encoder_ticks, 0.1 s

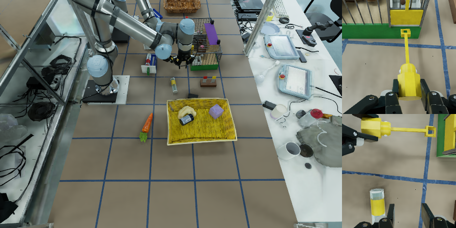R joints 83 -82 114 -122 -85 -104, 503 -274 135, -1 9 -100, 99 11 0, 40. L joints -142 -124 -106 -13 121 -48, 430 -156 86, 64 2 -77, 6 -100 2, 30. Camera 428 -1120 979, 0 50 -87, 100 0 0
2994,1117,3342,662,1078,870,40,436,632,845,1900,3421,1506,30

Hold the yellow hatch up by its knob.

3070,1152,3179,787,1130,964,40,436,632,845,1900,3421,1506,0
